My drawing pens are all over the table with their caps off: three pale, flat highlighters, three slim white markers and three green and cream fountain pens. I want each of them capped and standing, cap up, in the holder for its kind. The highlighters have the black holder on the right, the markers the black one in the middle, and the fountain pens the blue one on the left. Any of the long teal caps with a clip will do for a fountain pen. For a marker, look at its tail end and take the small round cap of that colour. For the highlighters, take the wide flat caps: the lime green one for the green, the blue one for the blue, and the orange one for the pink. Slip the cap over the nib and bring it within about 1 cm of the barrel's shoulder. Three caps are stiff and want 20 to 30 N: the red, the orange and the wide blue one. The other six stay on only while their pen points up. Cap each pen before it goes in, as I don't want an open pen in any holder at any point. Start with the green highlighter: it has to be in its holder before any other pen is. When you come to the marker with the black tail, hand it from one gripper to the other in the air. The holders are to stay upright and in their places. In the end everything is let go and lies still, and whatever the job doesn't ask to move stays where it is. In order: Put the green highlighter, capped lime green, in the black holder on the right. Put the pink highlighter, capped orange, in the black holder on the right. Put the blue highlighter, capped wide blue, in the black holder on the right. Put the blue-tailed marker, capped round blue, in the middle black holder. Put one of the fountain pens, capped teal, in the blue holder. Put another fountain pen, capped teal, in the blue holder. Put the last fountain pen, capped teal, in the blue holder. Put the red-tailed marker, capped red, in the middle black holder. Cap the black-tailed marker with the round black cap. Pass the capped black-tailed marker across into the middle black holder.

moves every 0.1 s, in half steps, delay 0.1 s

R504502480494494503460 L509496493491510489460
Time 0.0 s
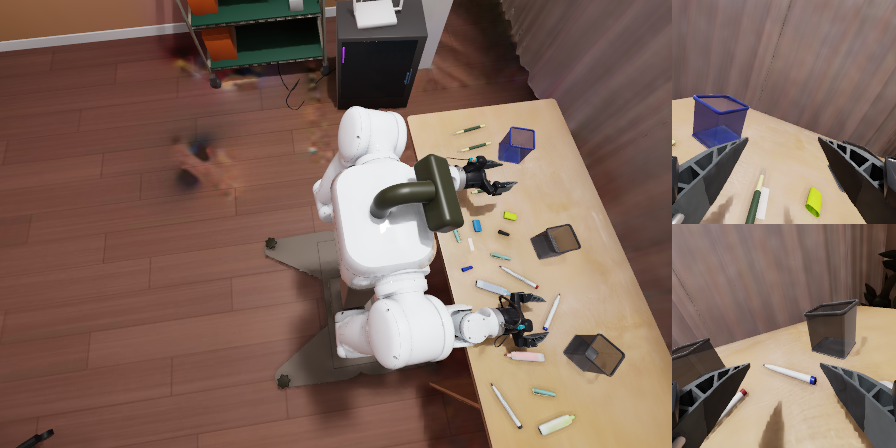C571 R657752266598518509504526404087e517723253 L642737375598511516519464409088e502722347

R509506463489486509460 L520492486483522478460
R516504437484482512470 L528498489476530481470
R519504428482480514490 L534498488471536486489
R523504414480480516500 L538498485470538500500
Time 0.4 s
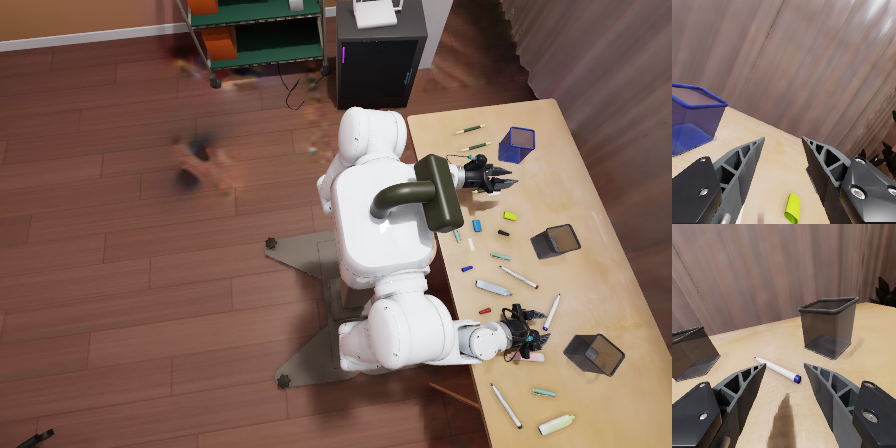C571 R659754258595527518513520403046e520723244 L646736370600500497497450414047e506723352

R523506408481478520500 L542500483472540513500
R522506400481480524500 L543502477481538524500
R523504396481480526500 L543510475490536535500
R523502396482482528500 L539518464507532541500
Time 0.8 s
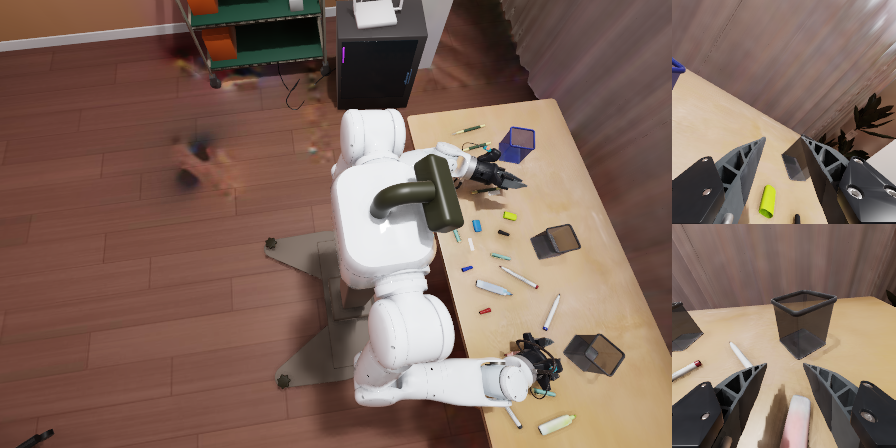C571 R662757241585545528526511404046e529720226 L653739365594511468483433428046e517724364

R521502392482486530500 L537526460523530543500
R519500394482488530500 L528534455547532544500
R517500395482490530500 L522538456567534543500
R515500399484494530500 L511536457576536536500
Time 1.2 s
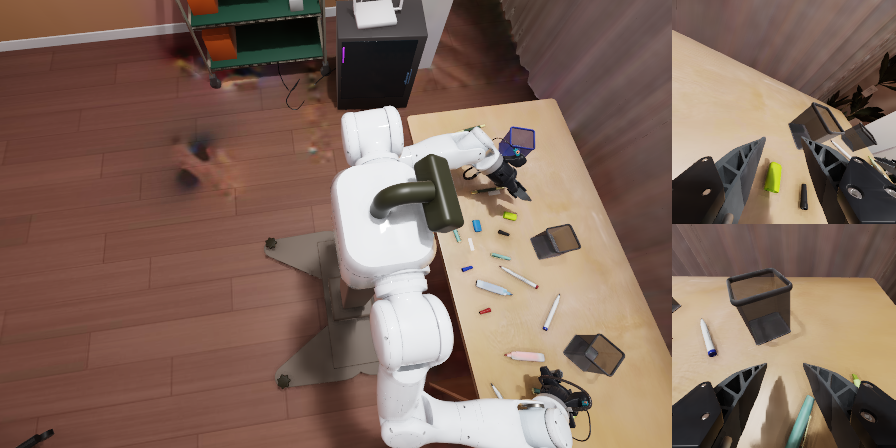C571 R665758220569566530534507406046e543710209 L658747357575550457488446417046e532720376

R512498403484498530500 L505536456579536532500e601416613
R509496412483500526500 L492536467573532527500
R508496420483502522500 L480538481573530525500e612376590
R504498436488502519500 L489520495545518514500e573416547
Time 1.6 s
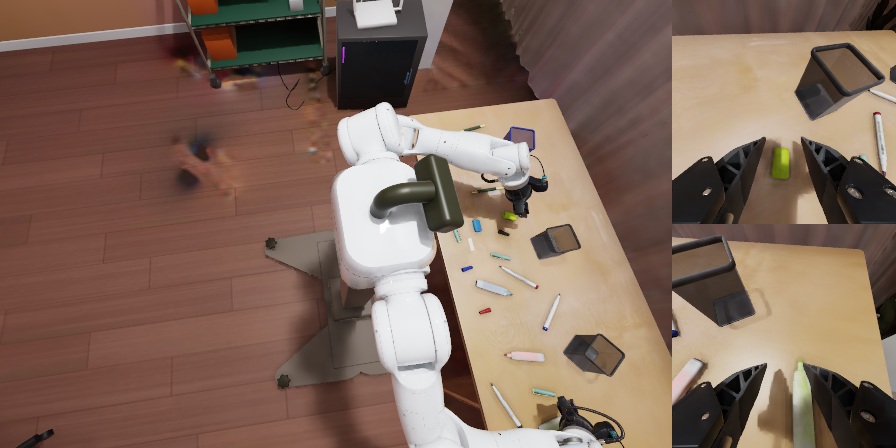C571 R666759202553582523535504406046e555699201 L658755349552582476475488404046e550707392

R503496446488502515500 L502502502518508502500
R502496470493502507500 L503500506
R501496490
hold
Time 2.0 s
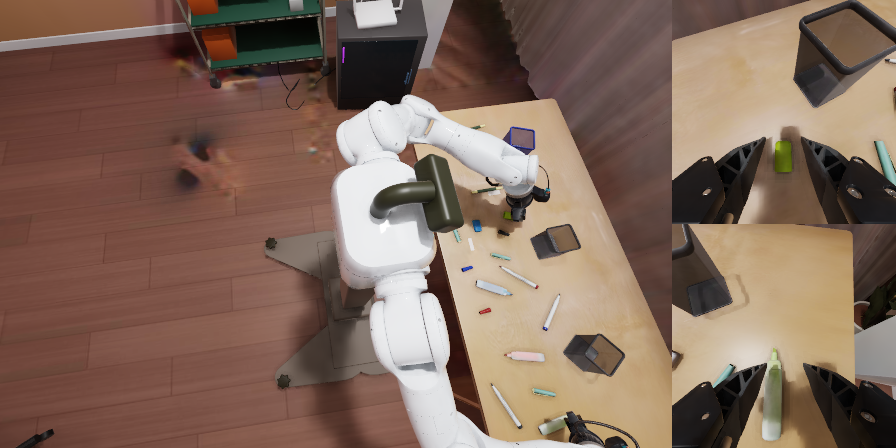C571 R667758193546587517534501406046e561694199 L657757349548587485470500405046e558698397

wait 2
R491502505 L494514501
R484504512 L488528501
R480510516 L482540500
R480514516 L484544500498500502500e500484514
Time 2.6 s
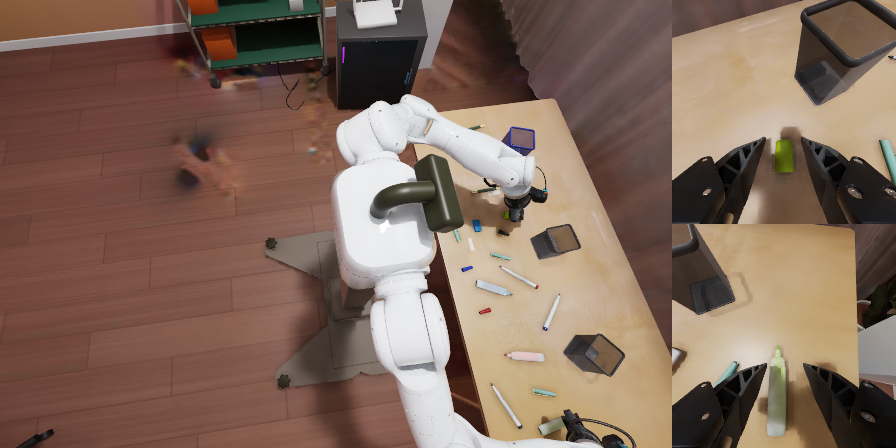C571 R665759194546587517533501406046e559694199 L656759349549586485470501405046e557698398

R486528512500500500495 L490536501e508478515
R493538505500500500495 L495522507
R498534502 L500510500
R498526502 L500508500
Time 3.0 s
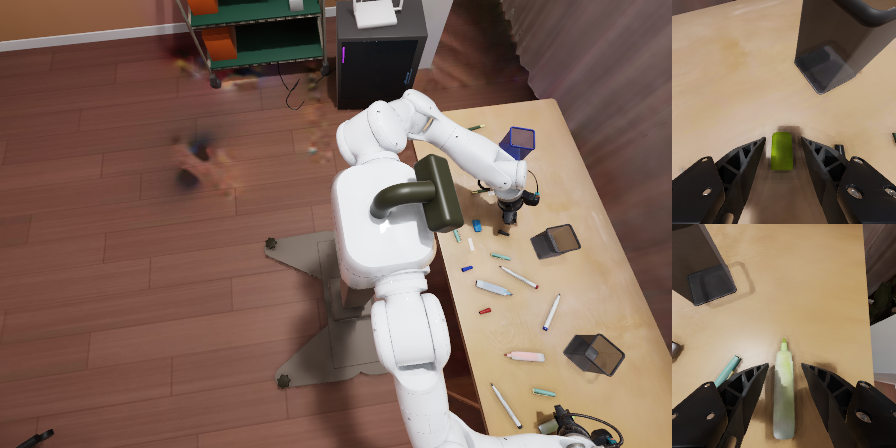C571 R663764196546587517533501406041e557696200 L655765349548586484470499405046e558695400

R502514502 L500504498500500500460e511484505
R502510502 L500502498500500500460e513478508
R502504502500500500460 L501498504502500500468
R502502502500500500460 L500500502502500500476
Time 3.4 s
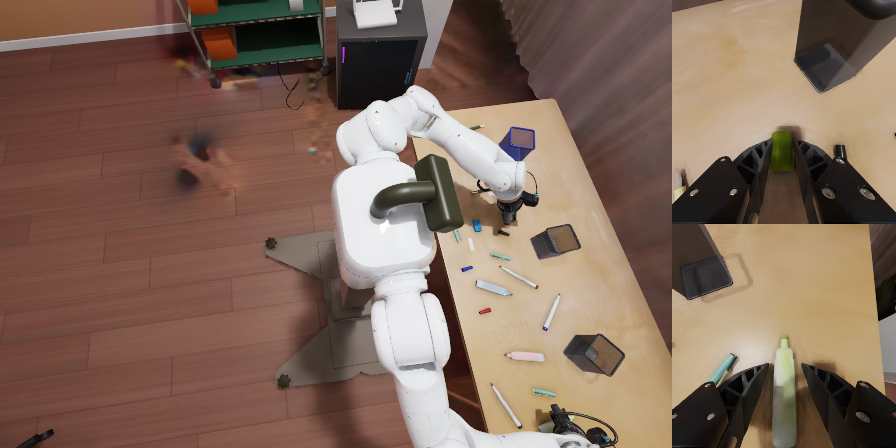C571 R662767196546587517533501406034e557697200 L655766349548586484470499405024e559693401

R502500502500500500473 L500500500500500500476
R500502502500500500476 L498500500500500500476
R500502502500500500476
R500500500500500498476
hold
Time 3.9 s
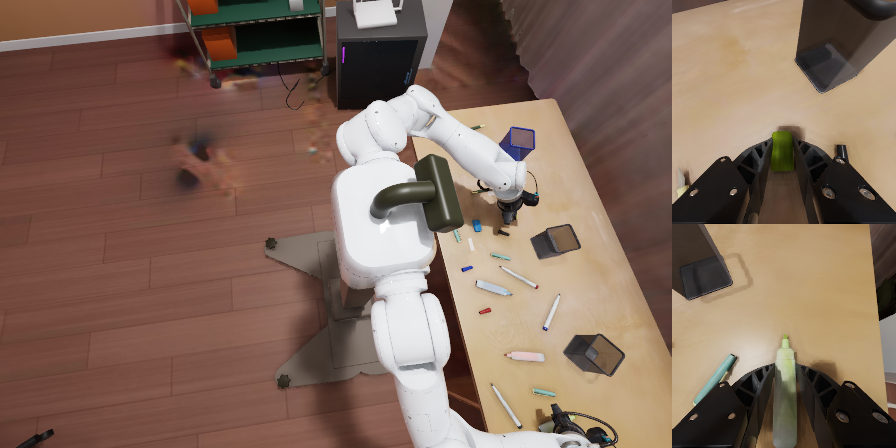C571 R663767196546587517533501406024e557697201 L655766349548586484470500405024e559693401

hold
hold
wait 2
R500490502 L500488500
R500478502 L500476500
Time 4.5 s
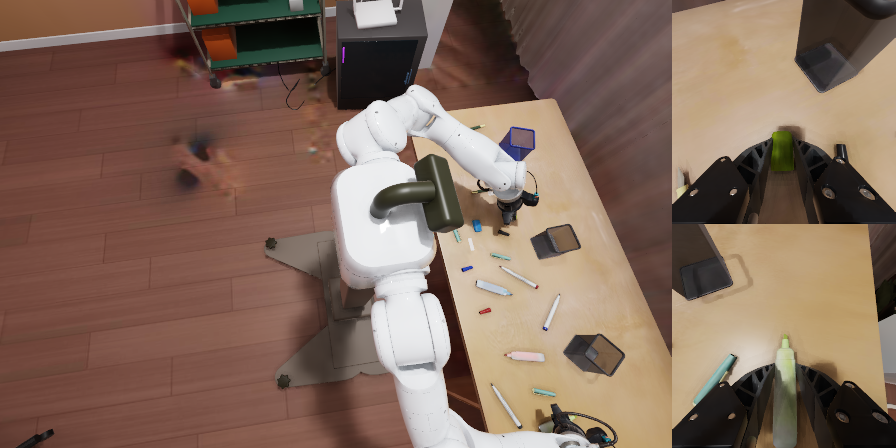C571 R662767196547587517533501406024e557697200 L654766349548586485470500405024e558693401

R501458522495480493490 L498448488485506492490
R503448543492458485490 L491424475470512484490
R496452566489444478490 L479406471462516479490e448456558
R490460579489438476490 L470396464457522474490e441456557
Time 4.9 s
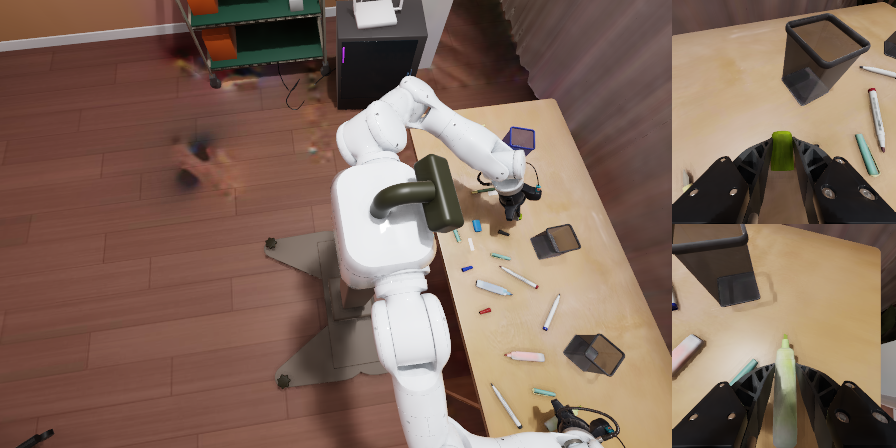C571 R663758203549584524551495414024e554694197 L653754345553579469464488407024e554689407

R484464597494434471490 L463384459454528468490
R481464602498436468490 L457380456452530466490
R470464609504440466490 L451378456452532464490
R468460611511444463490 L449376455452534462490
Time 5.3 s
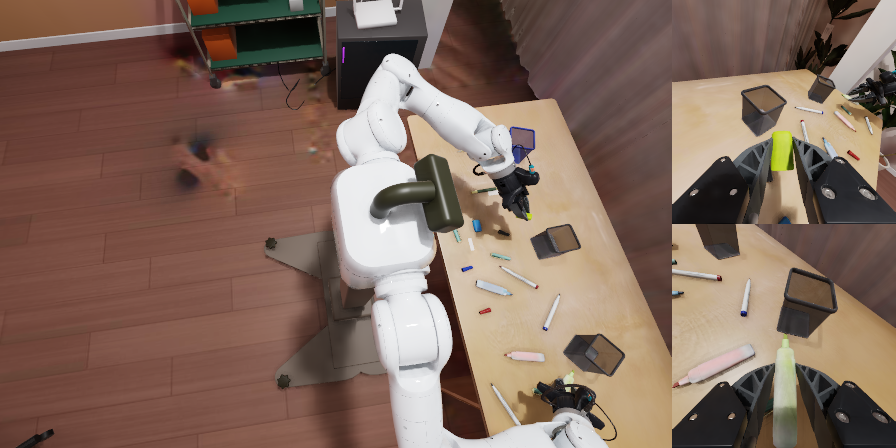C571 R660750224552572546581477446024e549692194 L645729335558548434441468426024e542681416

R462458614521450464490 L447378457453534458490
R457456620527456465490 L447378457453534456490
R451452621534460468490 L445384459453532454490e494534487
R449446621540464473490 L448386461452530452490e507552475
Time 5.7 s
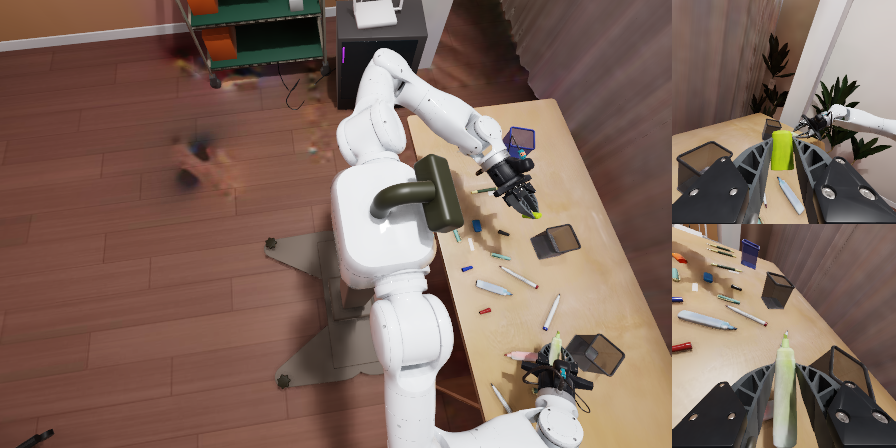C571 R652741249547549574587459472024e544695195 L634702325545502411415471456024e537681418

R447442616543468479490 L452400464453528454490
R443440618546468484490 L456408468455524454490
R443436616548468490490 L463428473461518459490
R446436612549470498490 L470448478466512466490
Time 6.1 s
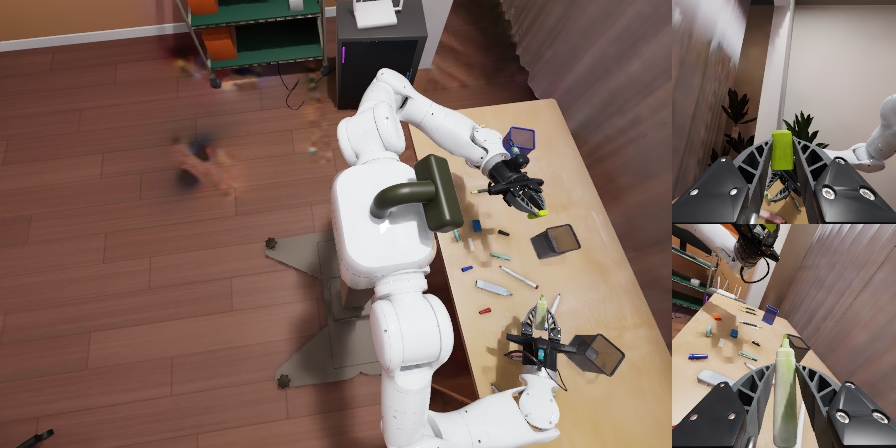C571 R641728274531515594587455479024e543703202 L623681318521460411402492481024e540691412

R450434609550468506490 L487484488482506482490
R451436607547466512490 L499514496495502495490
R455434601544466518490 L502522502
R458438598543466524490 L500518498
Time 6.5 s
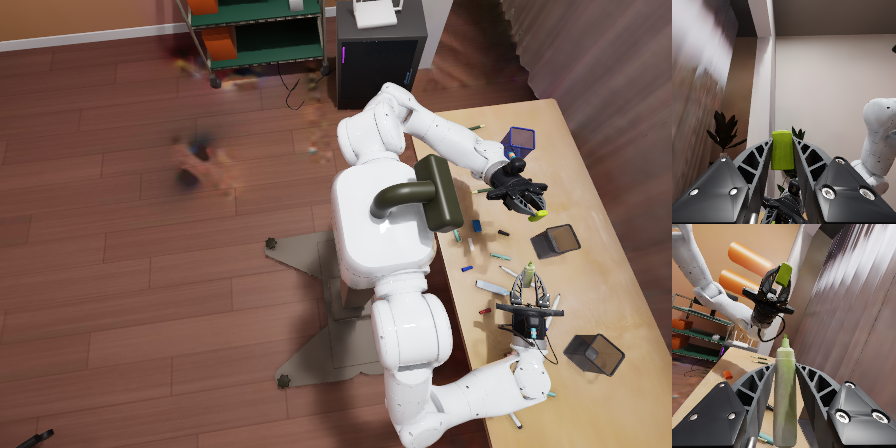C571 R630715296508482598593467486024e548712213 L620678316512448415401502485024e543697406

R465444588539464529490 L500510498
R468448583534462532490e546516552 L498506498
R476456566529468530490e541508541 L498504500
R479468556521470529490 L498504498
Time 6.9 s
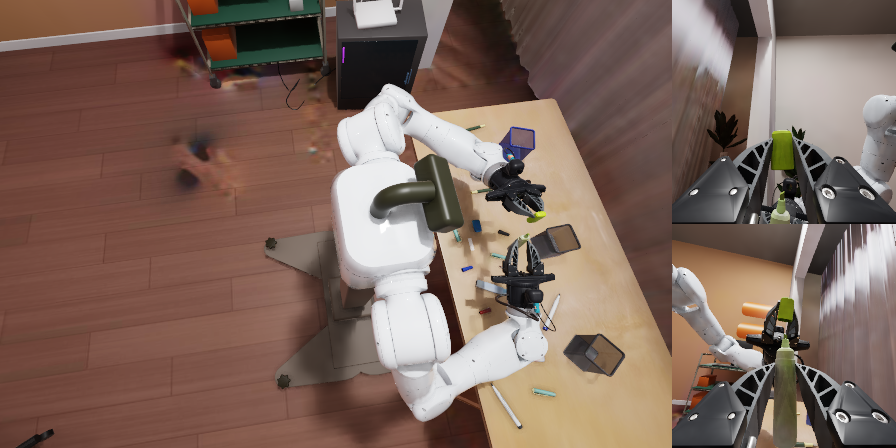C571 R622704313492456589599490504024e555717224 L621680316512448415401502485024e544697406

R490484531510484515490
R497494510504496502490
hold
hold
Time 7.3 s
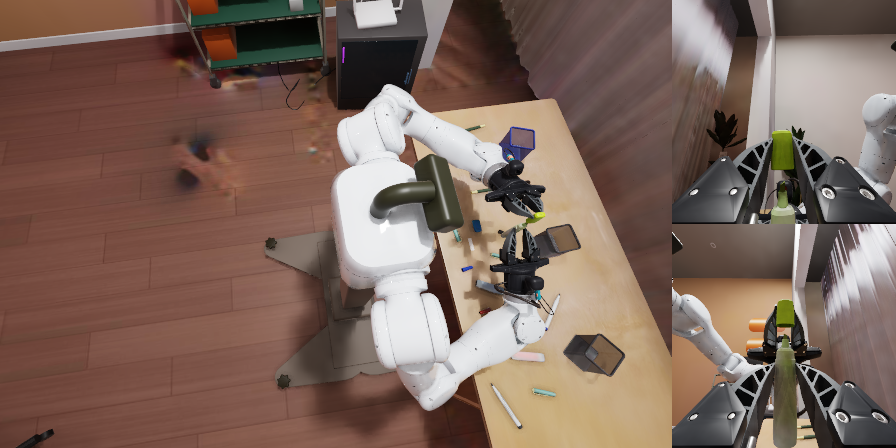C571 R620701318488448585599499514024e558718229 L620680316512448415401502485024e544698406

hold
L500502502
L500502502
L500508502
L500514500
L500514500
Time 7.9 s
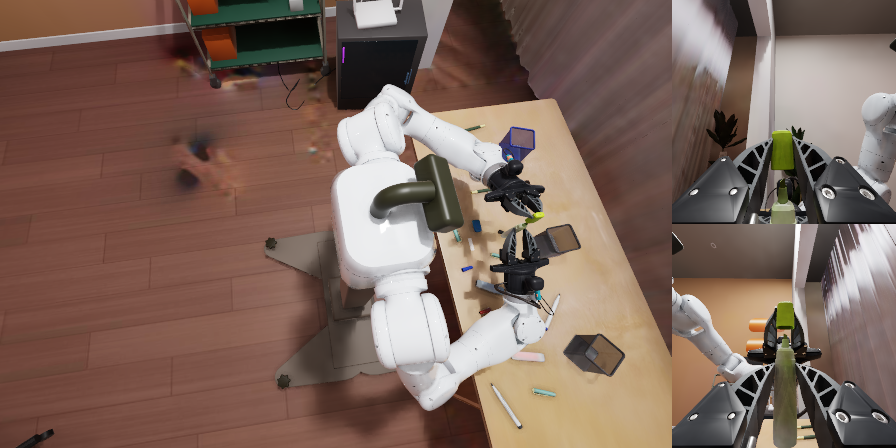C571 R620701318488448585599499514024e558718229 L620681316512448415401502485024e544698406

L500512500
L500512500
L500516500
L500520500
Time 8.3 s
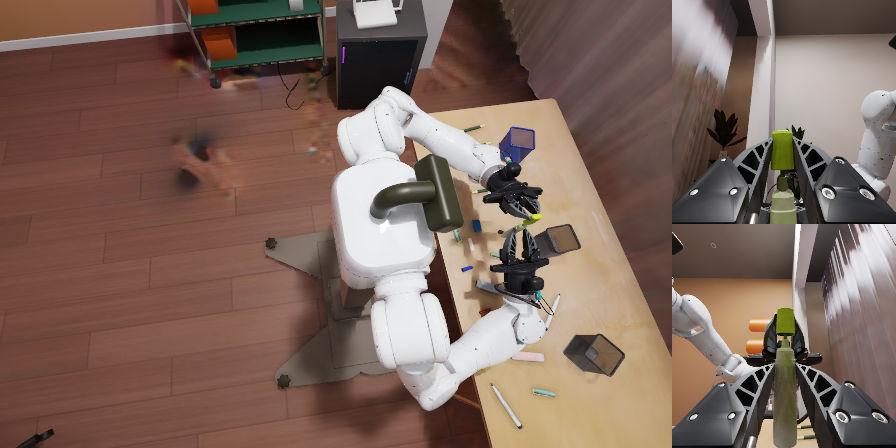C571 R620701318488448585599499514024e558718229 L620684316512448415401502485024e544699405

L500524500
L500526502
L500526502
L502522502
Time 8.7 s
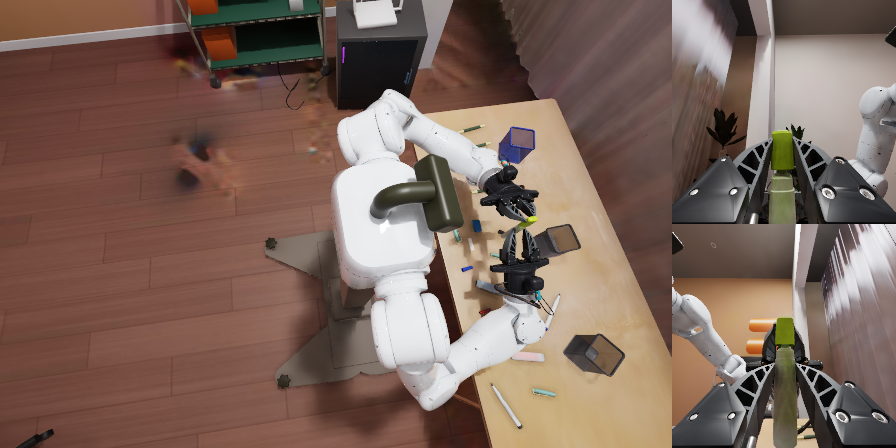C571 R620701318488448585599499514024e558718229 L620688316511448415401502485024e544700403

L500520502
L500514502
L500510500
L500506500
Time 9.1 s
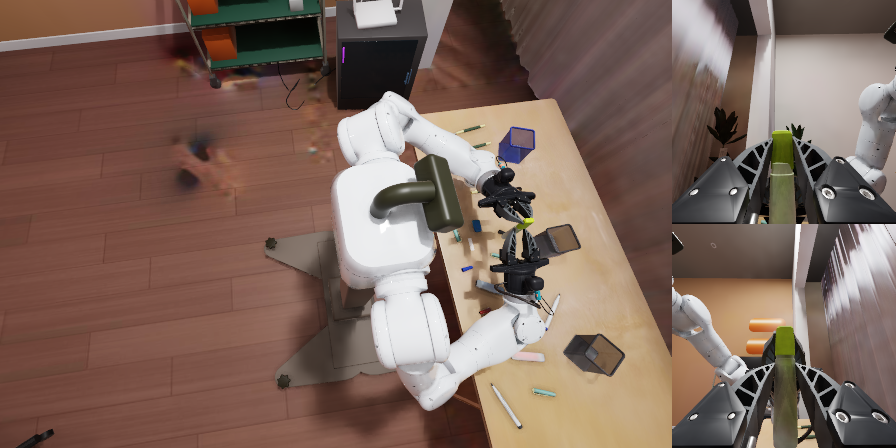C571 R620701318488448585599499514024e558718228 L620691316512448415401502485024e544701403

L500504502
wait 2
R500500502484500498490
R500500502468500496490
R498500500443500491490
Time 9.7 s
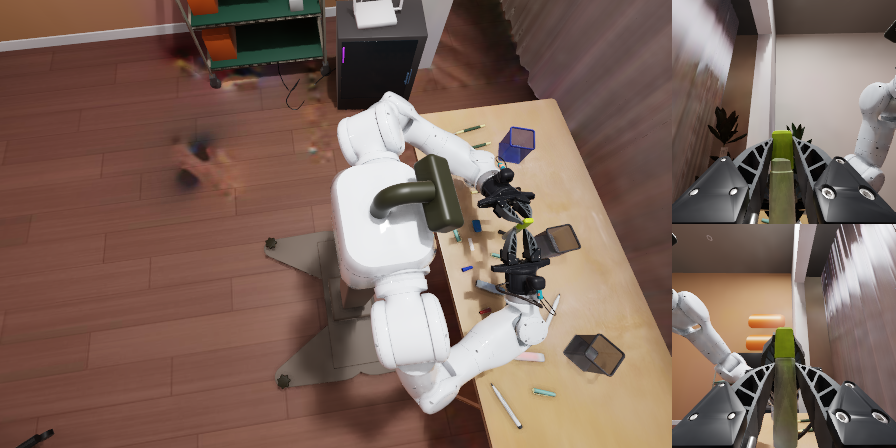C571 R620701318488455588599500514024e559716225 L620691316512448415401502485024e544701402

R498502500423500488490
R496500500409500483490 L499496496
R498500500403500482490 L498496498
R498498498403498482490 L498496498
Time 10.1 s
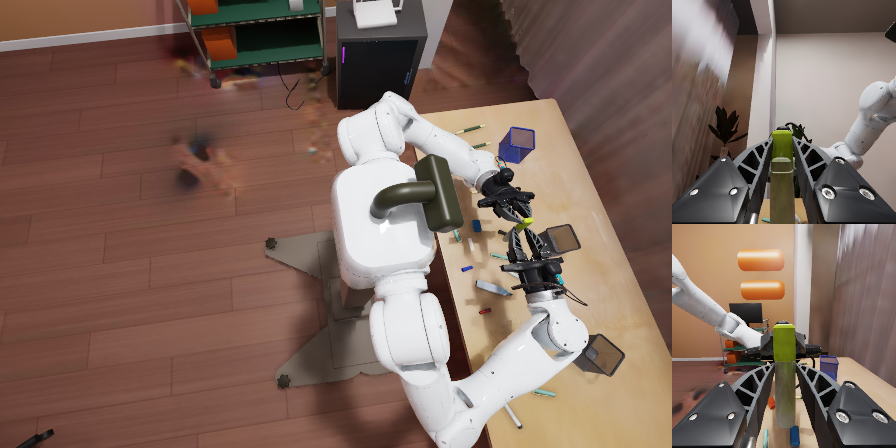C571 R620702318487511598599501513024e566702210 L621692316512449415401502485024e544701403

R500496498407498482490
R500496500423498484490
R501494504439498486490
R501494506469498492490
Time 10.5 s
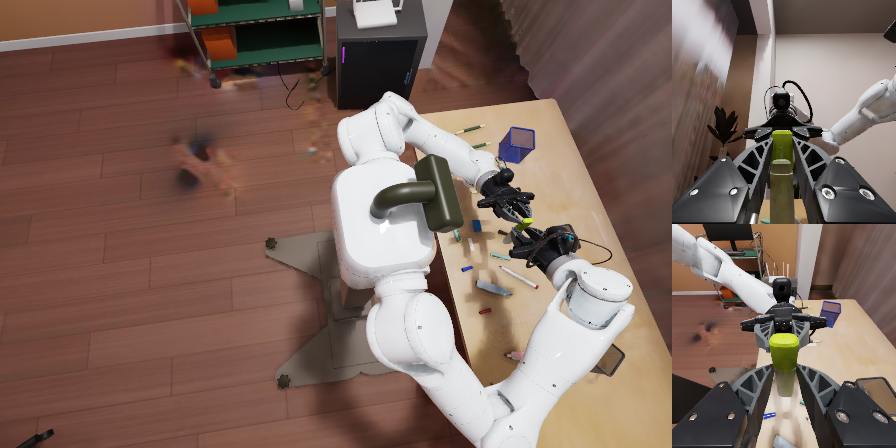C571 R620703317490567573599501513024e583687210 L620691316512448415401502485024e544701402

R501494508493498495490
R498500504 L500504498502500502516
R498500504 L500504498502500502516
R498500504 L498506502502500500513
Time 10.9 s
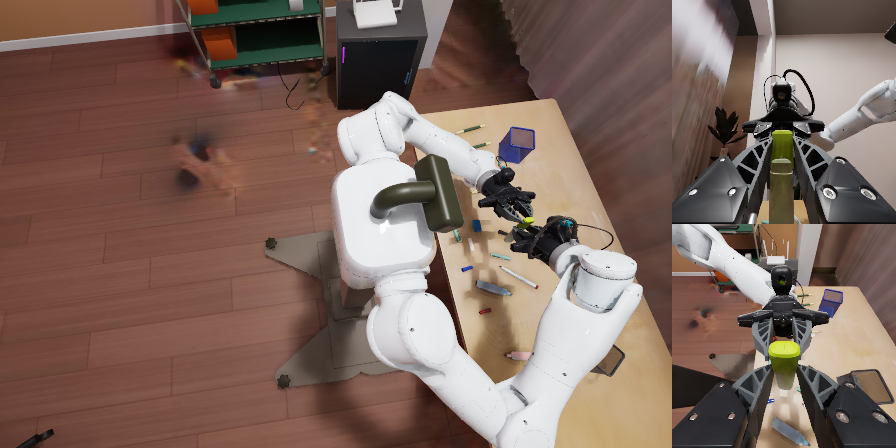C571 R621702318491574567599499514024e588682212 L620691316512448415401502485031e544701403

Re501486494 L501504508
R518506484502504500490e492482481 L499512522
R541514459500510500490 L500520534
R562520441500520502490 L497530538520496488507
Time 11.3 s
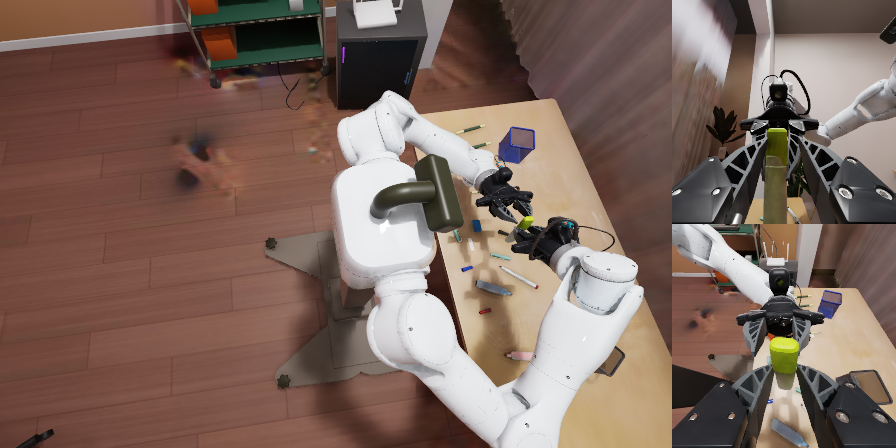C571 R623702316492573568599499513024e587680210 L619693318511449415401502486038e543700404

R571522432501524504490 L493536537539494475507
R582524422501528504490 L493534539553494462500
R591526413500530504490 L491536537558494459500
R596528407500532504490 L491538537558494455500
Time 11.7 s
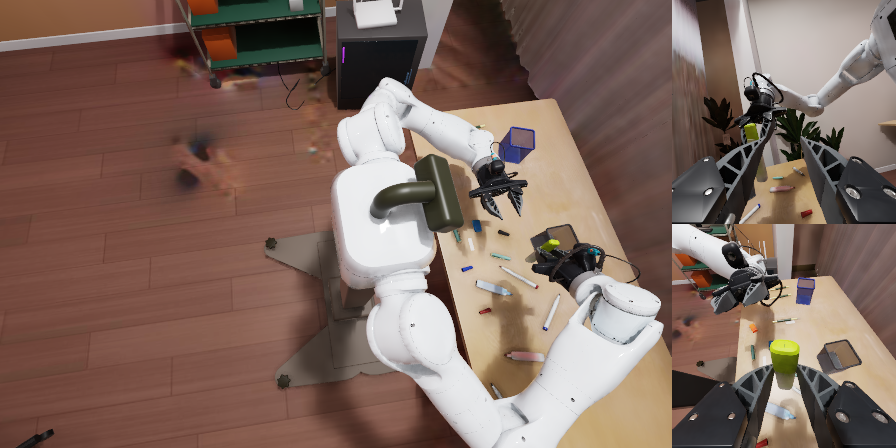C571 R638706302503573569600500496024e582679205 L617702324506475403404526488044e541693410

R599528403500534502490 L487540537558494451500
R599528401502536500490 L487540537557496449500
R599528399502538500490 L484542534557500449500
R597530399502538500490 L484544534553502448500e457470519
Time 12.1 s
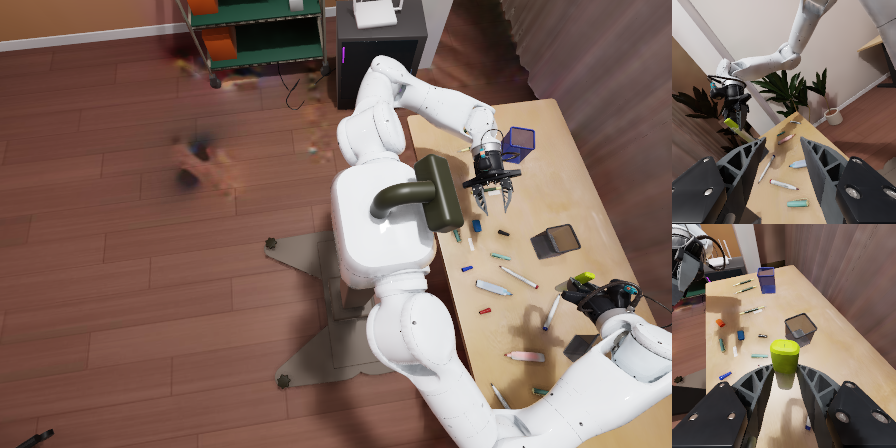C571 R658712283518572566596501472024e579678202 L614713332507517402420560505044e535683417

R595528401504536499490 L482546534551506446500e454476516
R590526404504536499490 L479548536547512445500
R588526410504536499490 L480546534545516447500
R581522419504534497490 L480548534543522449500
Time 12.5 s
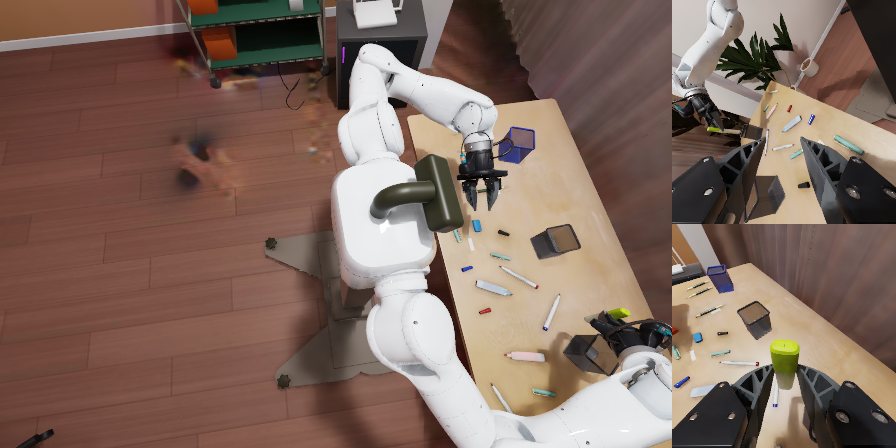C571 R677717263536571561586500449024e579679202 L611724339515548414451579536044e527677421

R574520425502532496490 L478548534541528449500
R560516439502528498490 L482550534540532453500
R551510450504524499490 L480550534540536457500
R527502475502514498490 L482546534537540458500
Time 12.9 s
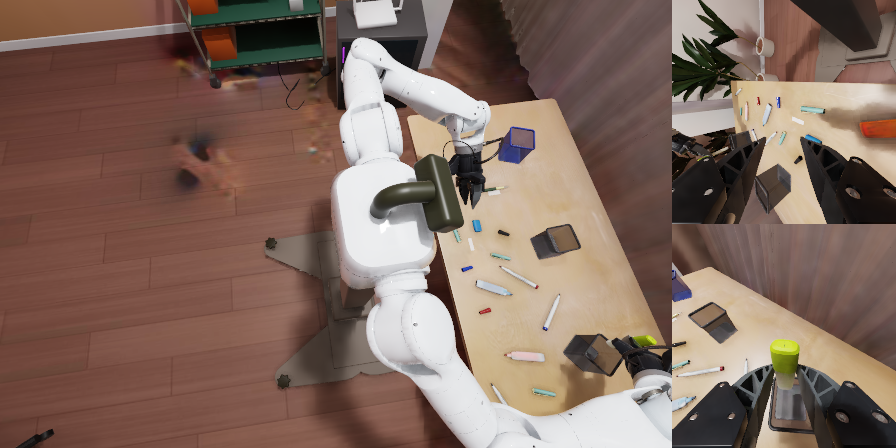C571 R691722248549569553573500432024e581681205 L607735347519567429492573567044e522674422

R509500493 L482546534537542462500
R501498504 L484544532536546466500
L484542530536548468500e507480505
L486540529536548472500e513480506
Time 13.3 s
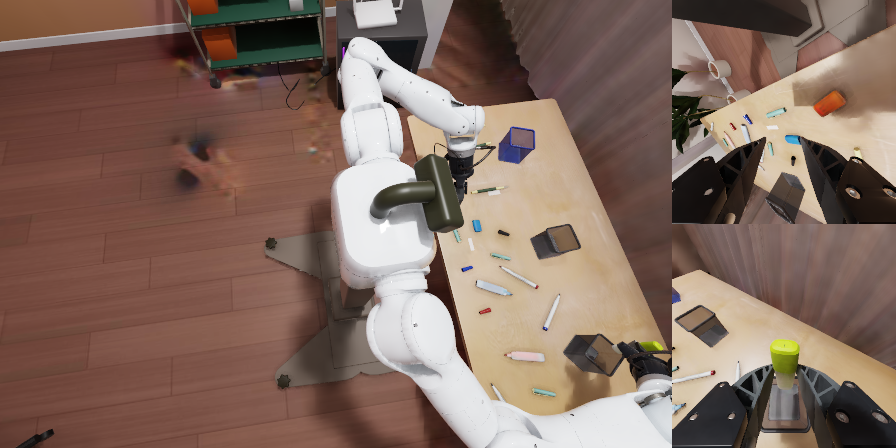C571 R693722246552569551570500429024e582681205 L604745355520580444535548580044e521674422

L488538531539550475500
L493532527537548476500
L491528521535546480500
L492522517530540484500
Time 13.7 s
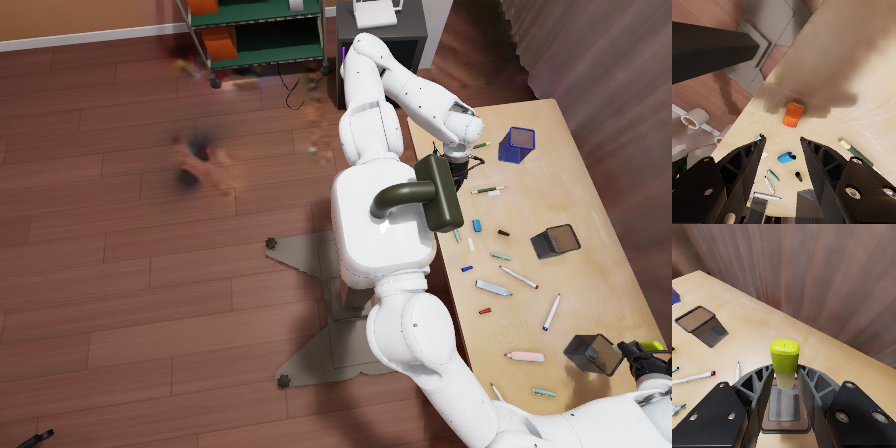C571 R693722246552569551570500429024e582681205 L602753362518591462569516571044e523671422

L495516511526534485500
L495508505515518492500
L496500498502506498500
hold
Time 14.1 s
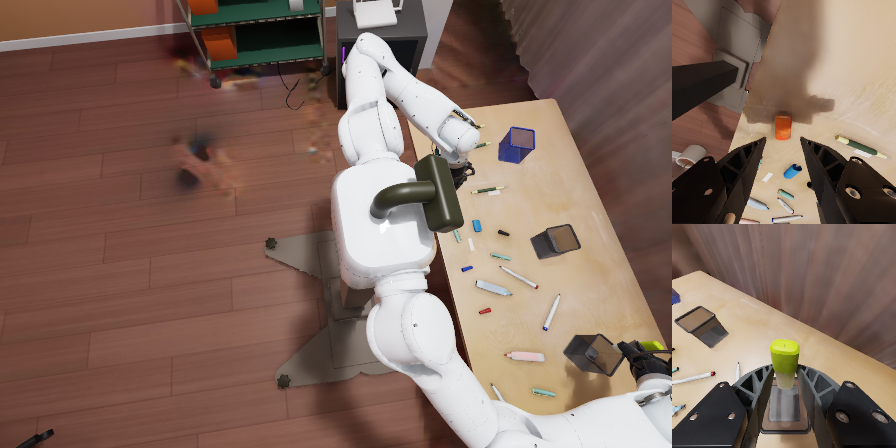C571 R693722246552569551570500429024e582681205 L601756364520594472582500558044e524671422

hold
hold
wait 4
R498516498499500506490
R499530496497502512490
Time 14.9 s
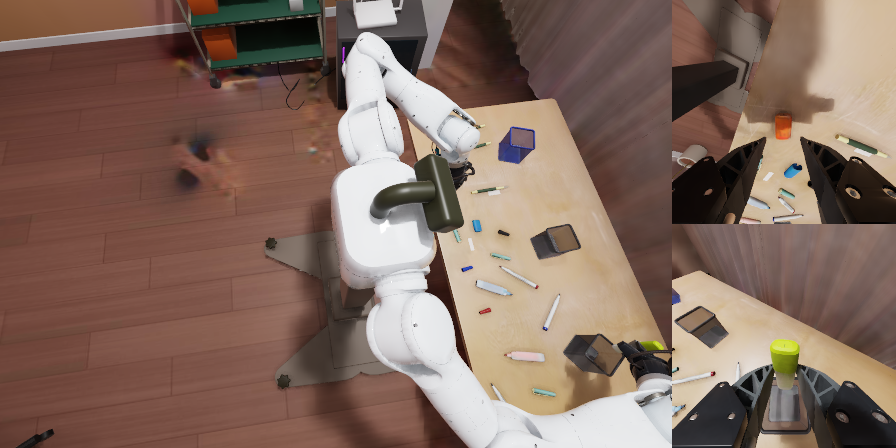C571 R693722246551569551570500429024e582681206 L601756364520594472582500557044e524671422

R499554496497502510490
R498564500
R493578495
R492578497
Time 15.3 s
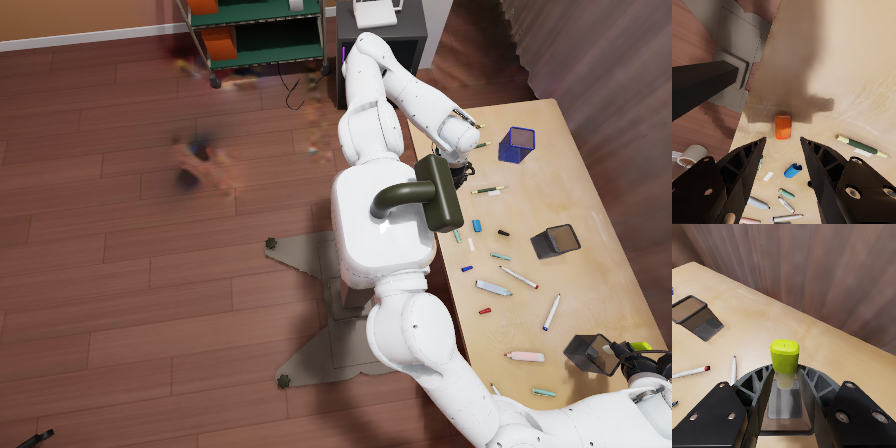C571 R693732245549572549570502428024e583683208 L601756364520594472582500557044e524671422

R494564497
R494550499
R496530498
R496520500
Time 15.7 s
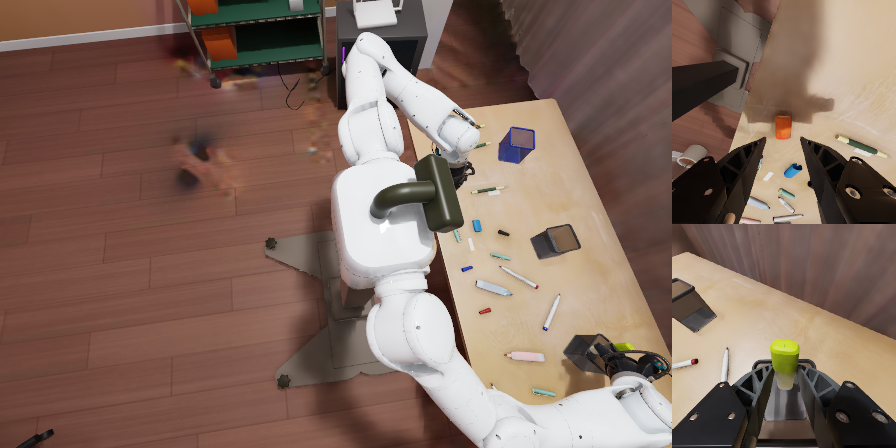C571 R692743245549572549570502428024e583686210 L601756364520594472582500557044e524671422

R498510500498500500514
R498508500498500500510
R498502500500500500508
R496500498
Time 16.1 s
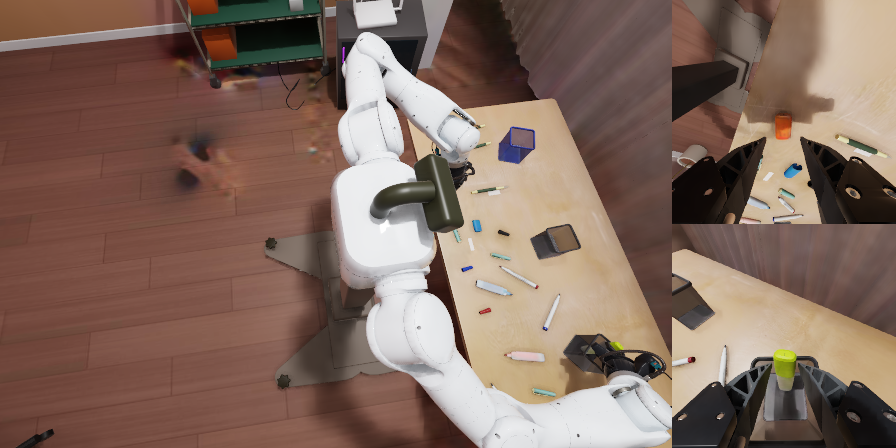C571 R692744245549572549569502428033e583687210 L601756364520594472582500557044e524671422

R491492491
R486486484
R481474477
R475466475
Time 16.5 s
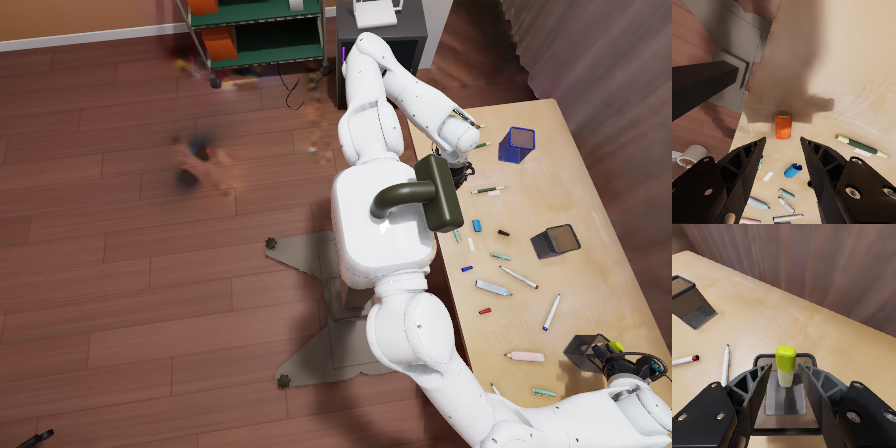C571 R690742243549572549569502428033e581686207 L601756364520594472582500557044e524671422

R468474482482488500511
R464484496464478498511
R462492513452468494507
R459500519446462493500
